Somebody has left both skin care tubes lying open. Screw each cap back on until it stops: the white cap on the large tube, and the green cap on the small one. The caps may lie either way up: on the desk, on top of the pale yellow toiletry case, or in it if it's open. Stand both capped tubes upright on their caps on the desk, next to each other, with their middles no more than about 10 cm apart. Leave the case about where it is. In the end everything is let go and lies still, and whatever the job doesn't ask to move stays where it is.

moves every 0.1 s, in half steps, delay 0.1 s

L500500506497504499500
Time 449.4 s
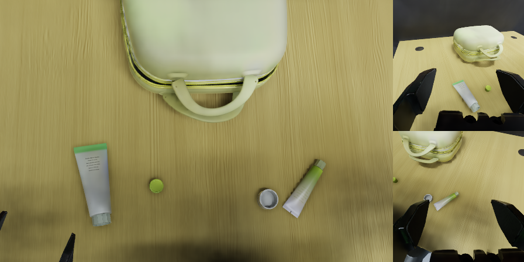C573 R618649257464559572592508539082e628644195 L477649254532522592595495468082e479670199

L503500514497508499500
L517506536488522498500
L530510557482536499500
L560528568477550501500e467464535
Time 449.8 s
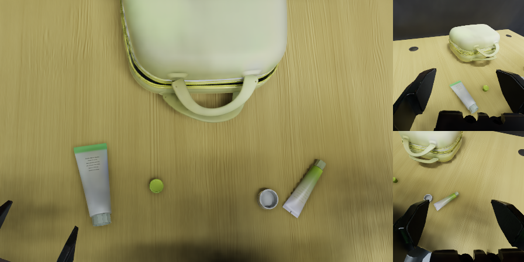C573 R618649257464559572592509539082e628644195 L480649259543527586590492457082e477667202

L584546569473558502500e473468541
L611558556476560505500
L619562543482556509500
L624568523484552513500
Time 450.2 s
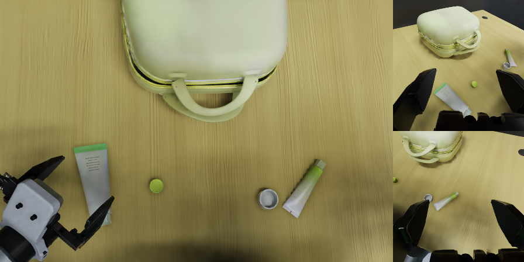C573 R618649257464559572592509539082e628644195 L493657270564538566575487435082e473663210

L626568514488550518500
L622568502490546519495
L618566498494544517495
L611564492496540517493
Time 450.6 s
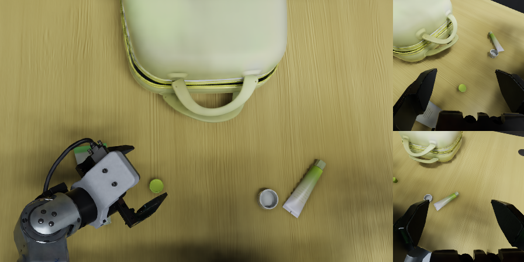C573 R618649257464559572592509539082e628644195 L517670273577550540552489415078e475665220

L606562489498536516496
L602564487499534520493
L604564486501534519494e531508561
L607568482502536521491e542510565
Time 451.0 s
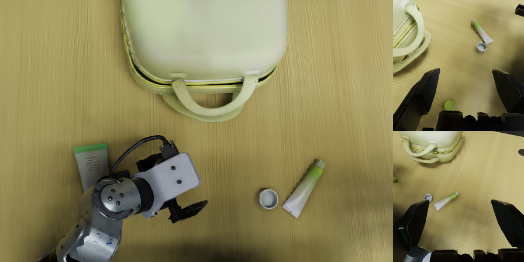C573 R618649257464559572592509539082e628644195 L536680272578558522532492406069e480668230

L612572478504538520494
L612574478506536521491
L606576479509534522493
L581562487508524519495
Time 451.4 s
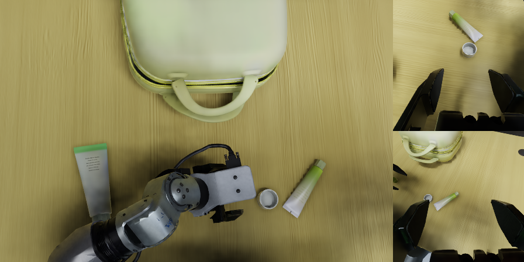C573 R618649257464559572592509539082e628644195 L554691268576565507513495401059e488670240

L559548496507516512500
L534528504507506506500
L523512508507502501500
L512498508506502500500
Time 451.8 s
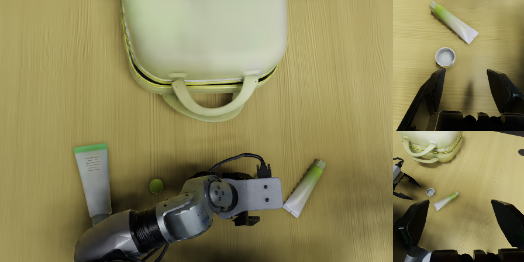C573 R618649257464559572592509539082e628644195 L564701266571571501505497400056e497672245

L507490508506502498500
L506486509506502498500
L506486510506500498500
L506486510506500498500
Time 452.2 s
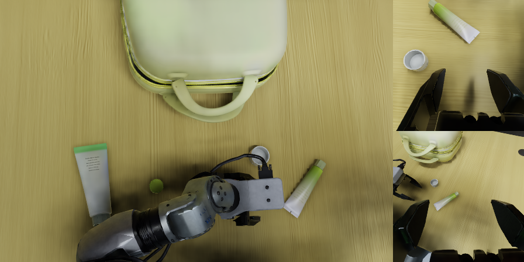C573 R618649257464559572592509539082e628644195 L565701266570571501504497400056e497672245

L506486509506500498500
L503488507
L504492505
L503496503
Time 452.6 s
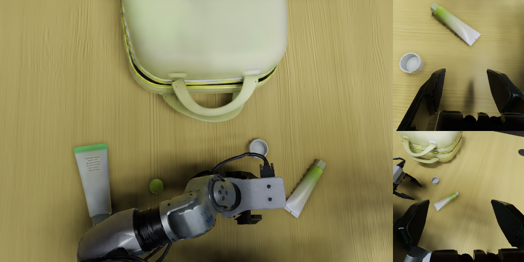C573 R618649257464559572592509539082e628644195 L565700267571571502504498400056e498672245

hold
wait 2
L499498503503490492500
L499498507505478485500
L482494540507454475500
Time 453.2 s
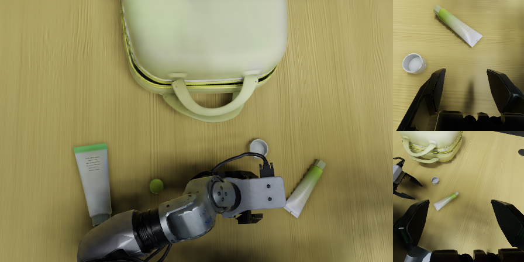C573 R618649257464559572592509539082e628644195 L565700267573568507510499401056e497674242

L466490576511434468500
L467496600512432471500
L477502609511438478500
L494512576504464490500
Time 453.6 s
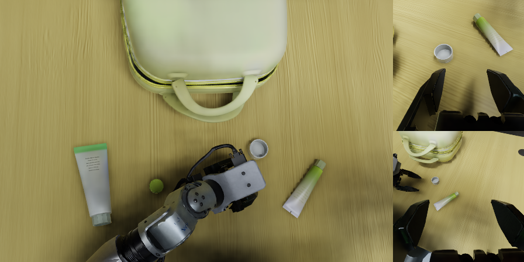C573 R618649257464559572592509539082e628644195 L560700282574554540547500412056e497680233

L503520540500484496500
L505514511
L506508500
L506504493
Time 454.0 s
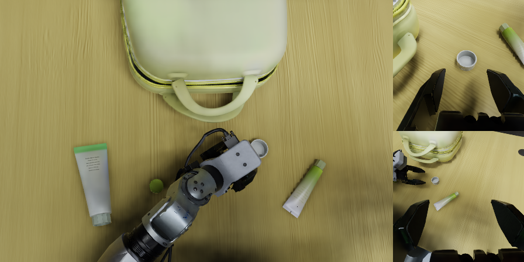C573 R618649257464559572592509539082e628644195 L560702287572552546554499416056e500681233

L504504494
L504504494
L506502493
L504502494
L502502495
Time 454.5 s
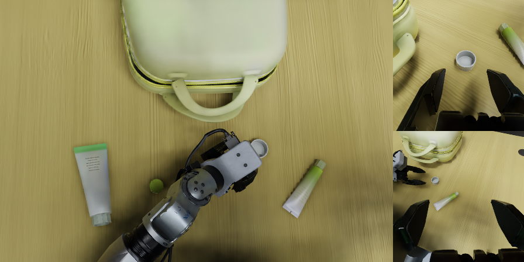C573 R618649257464559572592509539082e628644195 L561702287572552545554499416056e500681233

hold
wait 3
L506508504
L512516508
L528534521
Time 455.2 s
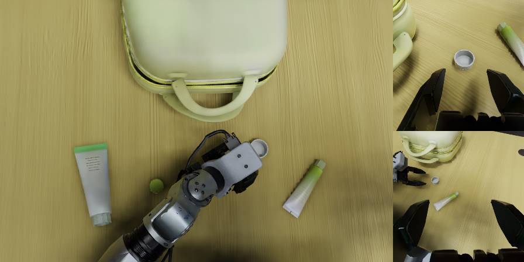C573 R618649257464559572592509539082e628644195 L562704287572553545553498415056e502682234

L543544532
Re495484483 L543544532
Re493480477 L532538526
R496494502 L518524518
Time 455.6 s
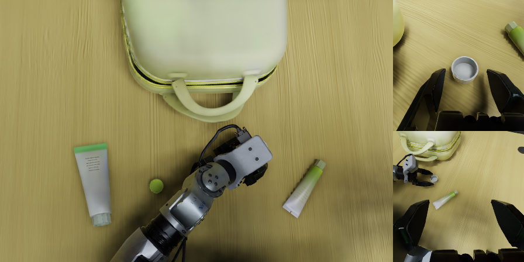C573 R618650257464561571592509538082e628643194 L569710292572552545554498416056e507682236

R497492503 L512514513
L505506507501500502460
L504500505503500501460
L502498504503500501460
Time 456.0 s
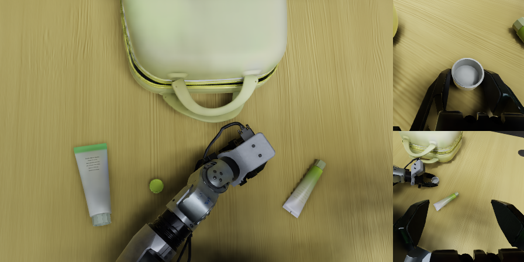C573 R618649257464559572592508539082e628642193 L570712293572553545554498416037e510681237

L502498504503500501464
L501496502503500501464
L501496502503500501464
R500500500502498499500 L500490500
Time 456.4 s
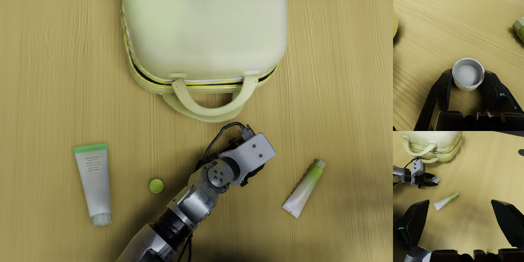C573 R618649257464559572592508539082e627642192 L570712293572553545554499416037e510681237

R500500500506496498500 L497484499
R498500501513490495500e488506475 L492452497496500495490
R496502502519486492500e484514472 L486424497489500489490
R482498509532476489500 L490384497472502468490
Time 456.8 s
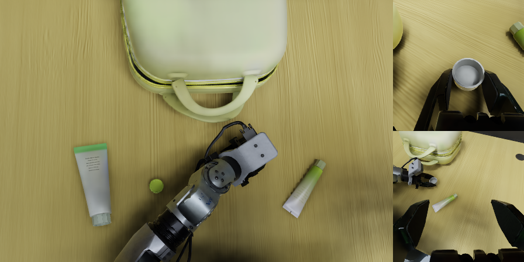C573 R618649257463555575591506541082e626643190 L569708293572553545554499416037e509681238

R470496516542468485500 L494366496454504452490
R441496530550462480500 L500356494444506436490
R416496543555458476500 L505356491438510428490
R392496553555456476494 L508362493439512423490
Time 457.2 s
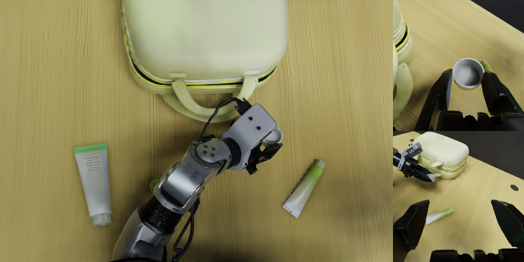C573 R613647261453536581582485555082e623652189 L569685293586540533547464419037e510677244

R383496556551460477494 L506370493440514421490
R377498559546464481487 L502382495445516417490
R379500558543466483490 L498388496448518415490
R384502556535470486486 L492400497455518415490
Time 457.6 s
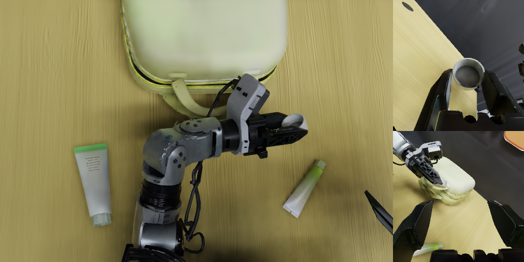C573 R592645274437514577564454561067e622662200 L571661293599498517509421440037e516672249

R390504553531474485491e515500574 L486408497458520413490
R413508540520480490493e514490561 L476428499465518419490
R436510533510488494500 L473442502471516423490
R461508520504494498500 L475460502481512443490
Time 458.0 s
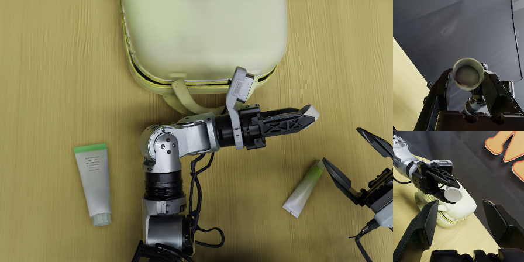C573 R578645282430508571554441560057e624663211 L570650292591459512468415458037e519672250

R474506511 L480476499486508460490
R486506503 L488486498494504479490
R491500499 L493490499497502488490
R493498499 L497492497500502494490
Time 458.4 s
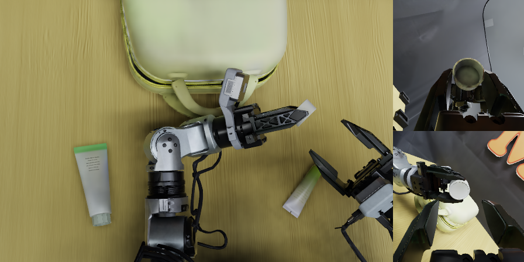C573 R574646284429508570553441561056e624663215 L567647293581442513449421466037e520672249

R495496498 L497492497
R495498498 L497492497
R493496499 L498492496
R492496497 L499496498
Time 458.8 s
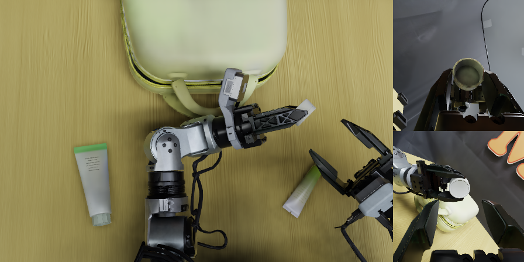C573 R574646284429508570553441561056e624663215 L567646293580441513448422466037e520672249

R495498498
hold
hold
hold
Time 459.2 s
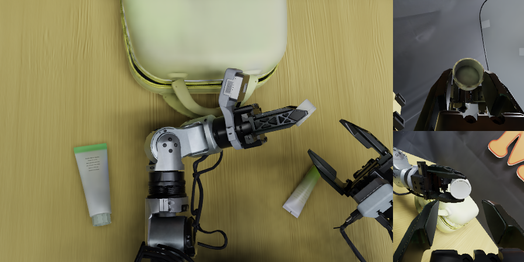C573 R573646284428508569553441561056e624663216 L567646292579440513447422467037e520672249

hold
R492500507
R486500514
R474506532
R467512546
R468514543
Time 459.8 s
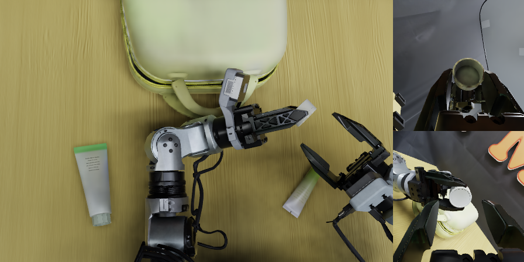C573 R568644288427506568552439560056e623662221 L567646292579440513447422467037e520672249

R476518536495504498500
R488516524
R494512517
R499506509498502501460
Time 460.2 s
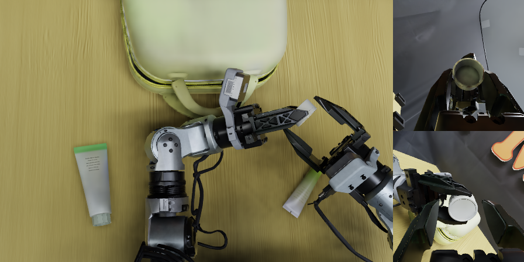C573 R564646292428508569551439561056e622662228 L567646292579440513447422467037e520672249

R500502506498502501460
R502500504498500501460
R501502502498500501464
R501502502498500501464
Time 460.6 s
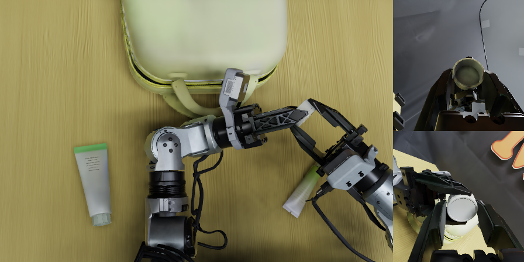C573 R564646293428508569552439560037e622662228 L567646292579440513447422467037e520672249

R501502502498500501464
hold
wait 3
L499498498500500500520
L499498498500500500520
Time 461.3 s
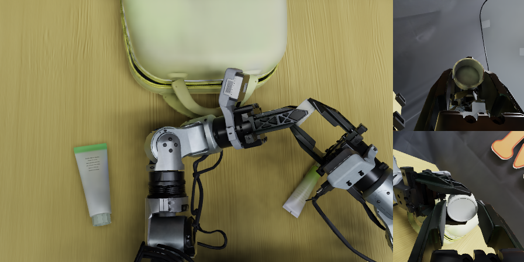C573 R565647293428508569552440561037e622662228 L567646293580441513447422467039e520672249

L499498498500500500516
hold
hold
hold
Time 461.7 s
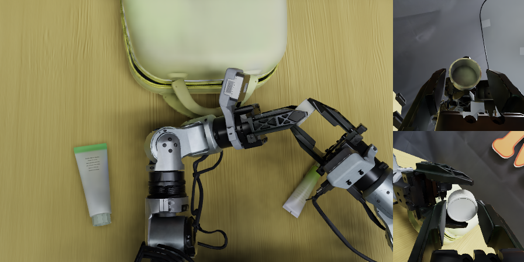C573 R565647293429509569552440561037e622662228 L567645292580441513447422466055e520672249

hold
L494506500
L488510498
L465526495
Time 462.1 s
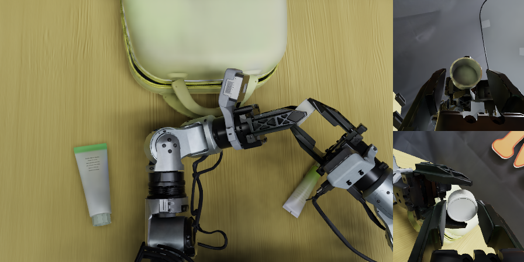C573 R565647293428508569552440561037e622662228 L567646292579440513447422467055e519672249

L445542492
L421554513508486525500
L405558532516474545500
L390550547519464557500
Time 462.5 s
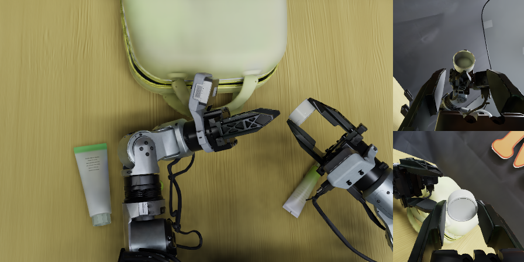C573 R565647293429508569552440561037e622662228 L554653293583446516455419462055e511673248

L387544552518460560500
L381532553514458557500
L374524551514456555500
L370514546510456552500
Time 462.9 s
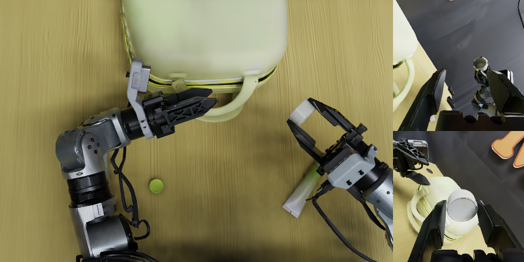C573 R565647293429508569552440561037e622662228 L533660302591475533496415447055e495668248

L366508541509456548500
L361502535504456546500
L357500530501454545500
L355502520496454543500
